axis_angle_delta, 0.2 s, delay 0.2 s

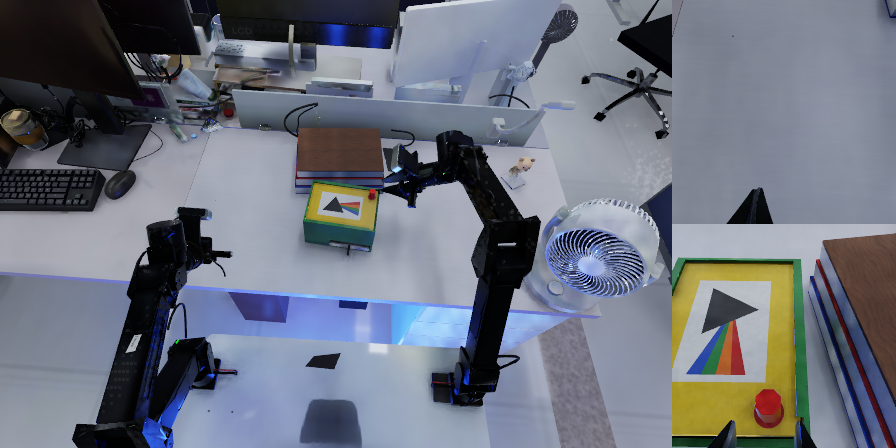R 456 -107 168, 9 84 -53, 99 -12 -1, 28. L 263 321 156, 70 0 -71, -1 -100 -1, 0. Camera -137 9 932, 52 1 -85, 5 -100 2

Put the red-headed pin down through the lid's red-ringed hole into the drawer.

right position: -0.2 0.2 0.6; rotation: 0.62 -0.64 0.45 1.3; gripper: 2.8
left position: 0.0 0.0 0.0; rotation: 0.59 -0.61 0.53 0.1
